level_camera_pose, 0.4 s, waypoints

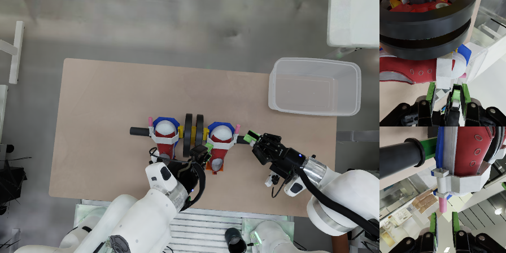R 198 630 -1, -77 32 55, -61 -60 -51, 21. L 58 607 -49, 57 63 53, 4 -67 74, 35. Camera 819, 0 100 5, 100 0 0
R550658250423532555439440449021 L515652238557563553504433574035

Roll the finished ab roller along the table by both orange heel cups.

R553653247423532555439440449021 L511646235557563553504433574035
